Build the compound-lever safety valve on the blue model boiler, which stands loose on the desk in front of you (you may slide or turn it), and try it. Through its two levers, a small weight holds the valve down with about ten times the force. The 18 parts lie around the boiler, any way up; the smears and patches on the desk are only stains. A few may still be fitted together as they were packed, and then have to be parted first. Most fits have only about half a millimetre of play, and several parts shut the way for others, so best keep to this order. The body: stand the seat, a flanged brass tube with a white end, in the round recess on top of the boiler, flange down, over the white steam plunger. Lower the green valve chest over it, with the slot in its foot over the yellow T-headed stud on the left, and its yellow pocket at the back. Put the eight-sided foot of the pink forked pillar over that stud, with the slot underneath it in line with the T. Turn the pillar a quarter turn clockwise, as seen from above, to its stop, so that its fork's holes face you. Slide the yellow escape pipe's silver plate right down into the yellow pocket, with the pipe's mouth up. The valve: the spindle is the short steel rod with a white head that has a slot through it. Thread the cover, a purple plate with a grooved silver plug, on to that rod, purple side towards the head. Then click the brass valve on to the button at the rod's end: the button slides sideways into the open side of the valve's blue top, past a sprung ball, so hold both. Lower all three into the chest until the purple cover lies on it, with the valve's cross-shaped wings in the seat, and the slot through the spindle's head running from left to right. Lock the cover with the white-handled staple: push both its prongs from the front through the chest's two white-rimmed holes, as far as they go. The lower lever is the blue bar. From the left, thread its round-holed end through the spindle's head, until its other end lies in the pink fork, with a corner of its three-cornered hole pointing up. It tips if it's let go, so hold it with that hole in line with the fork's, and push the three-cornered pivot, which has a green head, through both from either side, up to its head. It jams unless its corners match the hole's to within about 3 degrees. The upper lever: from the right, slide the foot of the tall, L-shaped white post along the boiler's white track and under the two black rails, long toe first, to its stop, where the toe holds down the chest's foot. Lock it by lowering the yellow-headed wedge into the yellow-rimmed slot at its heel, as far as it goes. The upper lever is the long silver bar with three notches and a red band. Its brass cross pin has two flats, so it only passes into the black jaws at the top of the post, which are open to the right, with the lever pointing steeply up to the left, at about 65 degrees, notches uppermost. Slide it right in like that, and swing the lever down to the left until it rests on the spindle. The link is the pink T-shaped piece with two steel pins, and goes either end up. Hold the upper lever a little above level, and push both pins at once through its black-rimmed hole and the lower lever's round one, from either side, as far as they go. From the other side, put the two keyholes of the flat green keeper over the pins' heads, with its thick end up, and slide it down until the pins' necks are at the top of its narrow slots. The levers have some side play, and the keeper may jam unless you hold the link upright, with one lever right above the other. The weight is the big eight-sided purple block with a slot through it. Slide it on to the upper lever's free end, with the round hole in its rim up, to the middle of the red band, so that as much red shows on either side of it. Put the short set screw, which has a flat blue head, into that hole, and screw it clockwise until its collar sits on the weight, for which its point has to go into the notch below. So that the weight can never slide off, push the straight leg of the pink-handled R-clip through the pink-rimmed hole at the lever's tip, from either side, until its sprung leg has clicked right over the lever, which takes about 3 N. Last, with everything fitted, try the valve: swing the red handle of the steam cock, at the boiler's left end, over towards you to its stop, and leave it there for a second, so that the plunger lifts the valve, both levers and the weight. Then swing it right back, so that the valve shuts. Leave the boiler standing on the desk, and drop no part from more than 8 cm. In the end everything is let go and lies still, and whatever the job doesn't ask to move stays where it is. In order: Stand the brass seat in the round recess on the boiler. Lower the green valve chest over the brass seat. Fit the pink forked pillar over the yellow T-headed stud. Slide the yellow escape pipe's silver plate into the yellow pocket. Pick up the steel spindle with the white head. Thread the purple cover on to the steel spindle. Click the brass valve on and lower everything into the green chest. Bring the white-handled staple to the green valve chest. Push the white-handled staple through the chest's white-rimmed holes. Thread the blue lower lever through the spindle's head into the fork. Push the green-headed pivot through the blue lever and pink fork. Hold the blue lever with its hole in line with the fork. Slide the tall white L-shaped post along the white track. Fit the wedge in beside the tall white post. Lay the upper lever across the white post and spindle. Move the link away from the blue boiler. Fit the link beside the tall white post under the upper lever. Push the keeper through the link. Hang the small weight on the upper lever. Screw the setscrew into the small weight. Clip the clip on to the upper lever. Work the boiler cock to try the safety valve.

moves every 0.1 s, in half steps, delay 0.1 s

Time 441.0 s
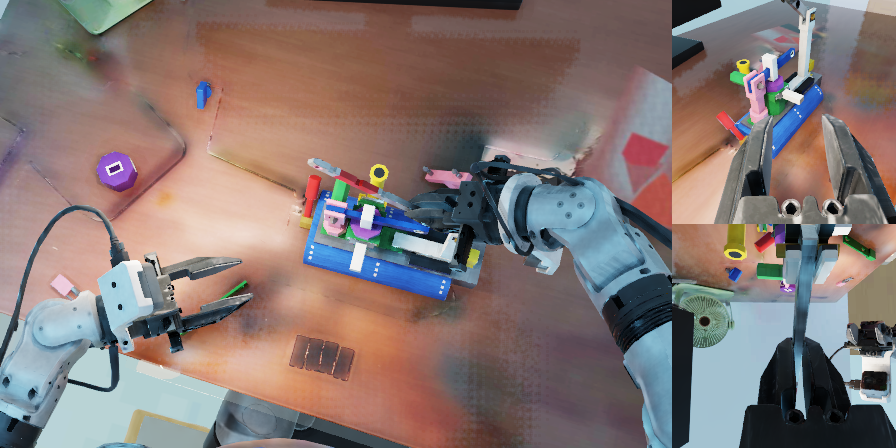C577 R518694297427565520473499404006e563646248 L480701282594515532533495406033e420688225

R496526501488502462495
R498518500493502473495e465474517
R500516502493502477495e464476515
R502518502491502477495
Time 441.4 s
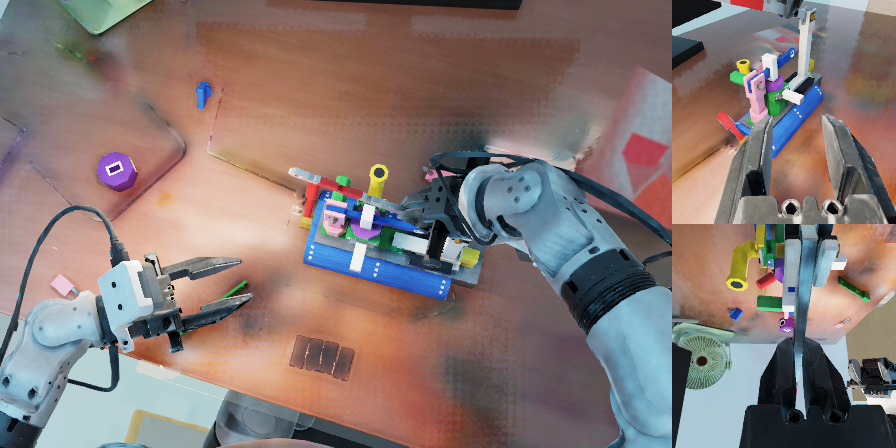C577 R516698298446583515474500403006e556641252 L480701282594515532533495406033e420688225

R502516502491504477495
R505518503491504477495
R502516502492504479495
R505516503494504479495
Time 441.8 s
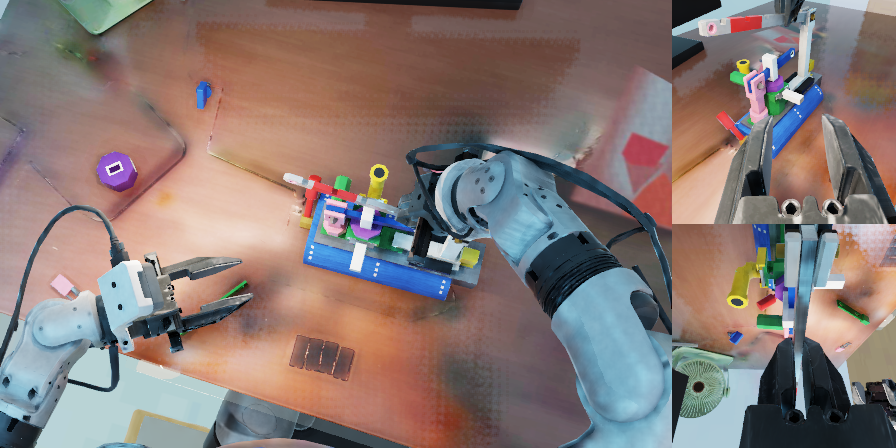C577 R516701298459590511474500404006e549638255 L480701282594515532533495406033e420688225

R502514502495502483495
R504512501495502485495
R504512501495502485495
R504512501495504485495e469494508
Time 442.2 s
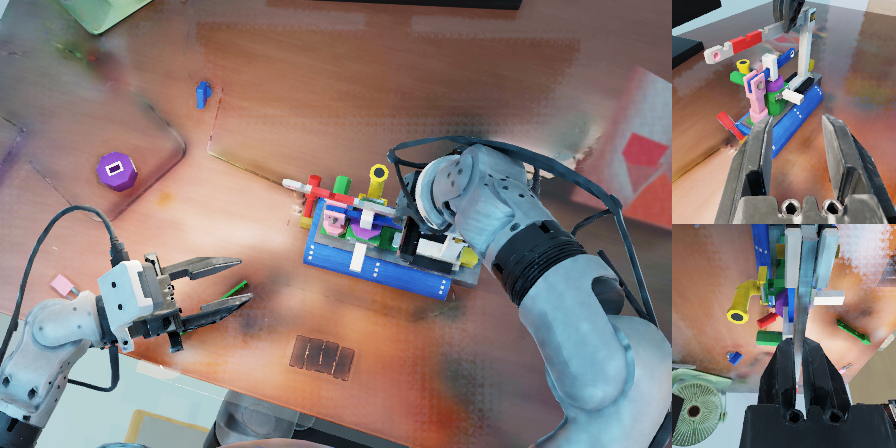C577 R516703298470595508474500404006e544637257 L480701282594515532533495406033e420688225

R506512501495504485495e467496508
R504510501495504487495
R504508501497502493495
R506508501496502491495
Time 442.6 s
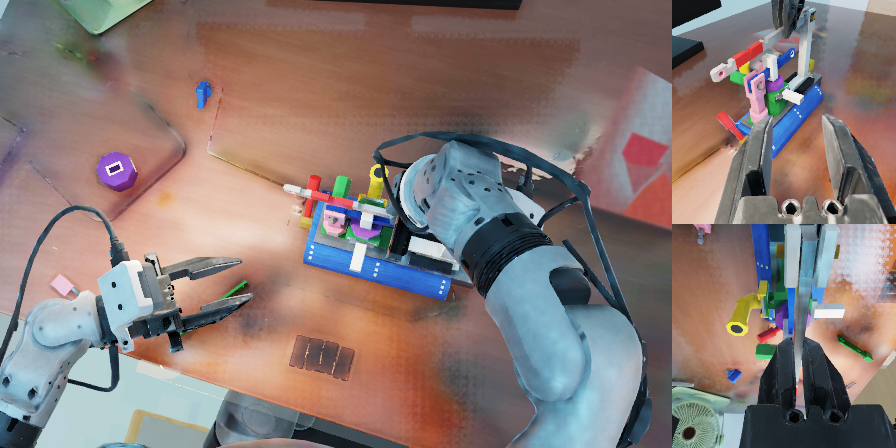C577 R516704298480598506473501404006e539637258 L480701282594515532533495406033e420688225

R506510501496502489495
R506510501495502487495
R507510503495504487495
R506510501495502487495
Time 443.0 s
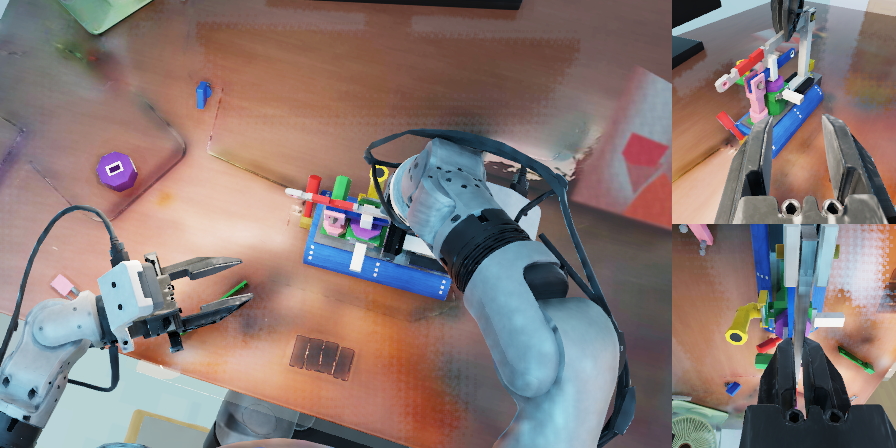C577 R517706298487599504473501404006e535637259 L480701282594515532533495406033e420688225

R507508503496502491495
R506504501
R504502501
R504504501
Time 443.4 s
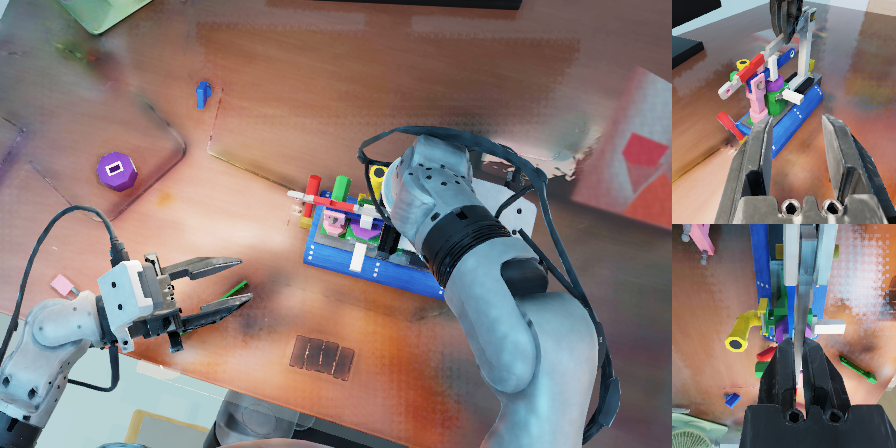C577 R517706298493600502473500404006e533638260 L480701282594515532533495406033e420688225

R504504501
R504502501
R504502501
R504504501
R502502502
R500500500
R500500500500500500521
R500502500500500500521
R505500503500502500515
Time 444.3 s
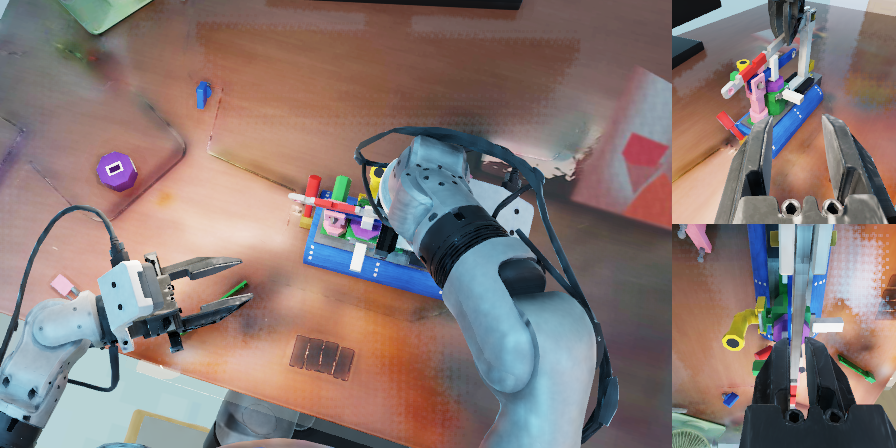C577 R516706297492600502473500404010e532638260 L480701282594515532533495406033e420688225

R511498506
R513498506
R513498506
R513498506
R513498506
R514498508
R511498506
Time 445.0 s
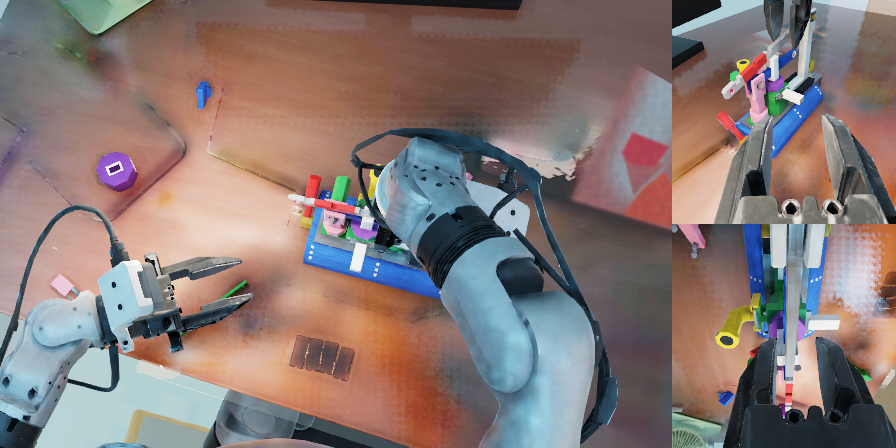C577 R515707297491600501474499403025e532638260 L480701282594515532533495406033e420688225

R509498506
R507500505
R507500505
R507500503
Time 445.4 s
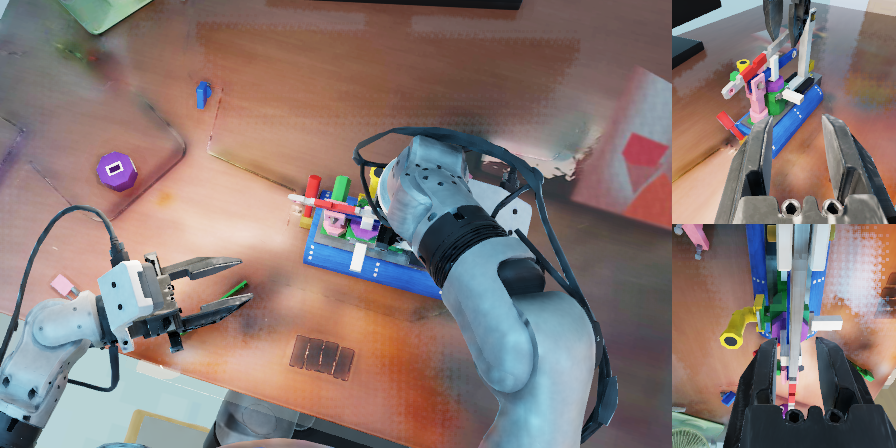C577 R516706297492600502473499404025e532638260 L480701282594515532533495406033e420688225

R507500503
R507500503
R507500503
R507500503
R507500503
R506500501
R504502501
hold
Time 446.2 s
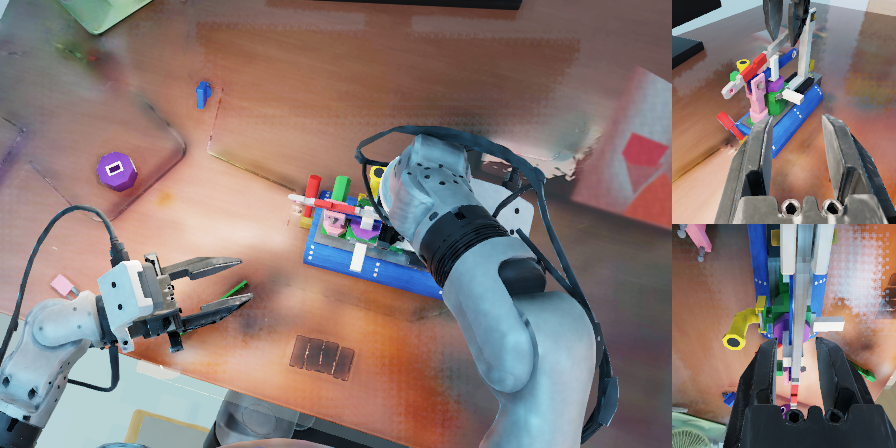C577 R516706297492600502473500404025e532638260 L480701282594515532533495406033e420688225

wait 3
R504476499
R506454499
R516444497501508516510
R526452495502516532510
R529464494506522552505
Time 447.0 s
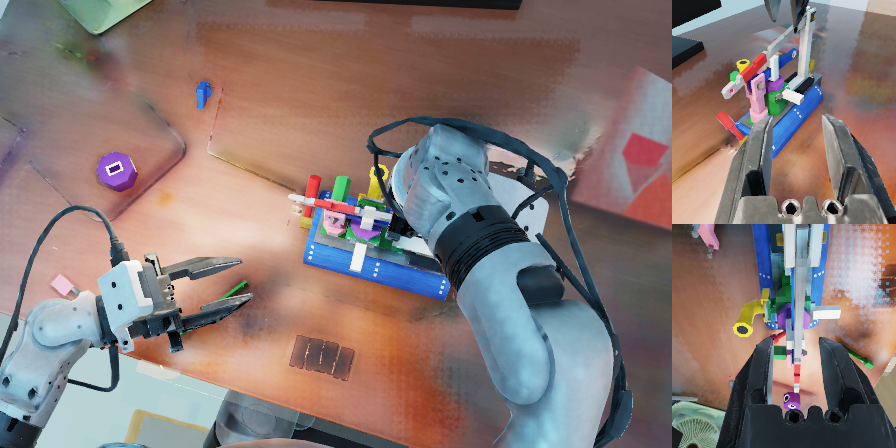C577 R519699298487599504468499405032e536635257 L480701282594515532533495406033e420688225

R523474493506524562500
R518478500506530564500
R509476506508532564500
R505474515508538562500
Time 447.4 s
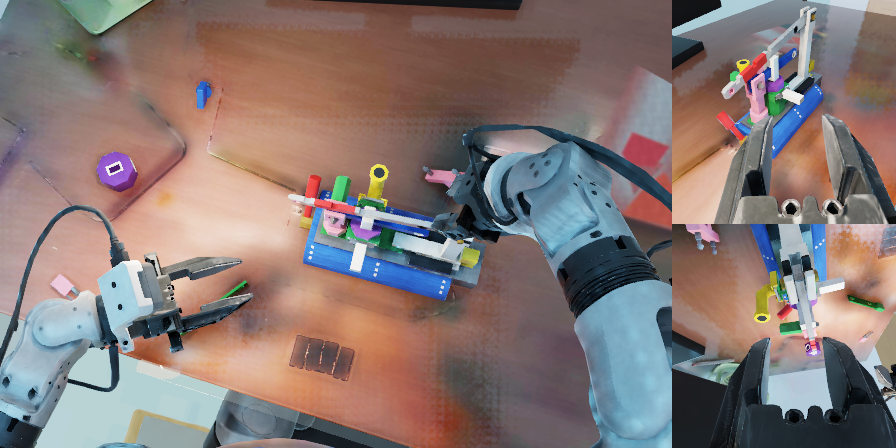C577 R526695297459590511454490412035e551635252 L480701282594515532533495406033e420688225

R502470522508542560500
R501470528505544558500
R506468529503548556500
R513470534500552553500
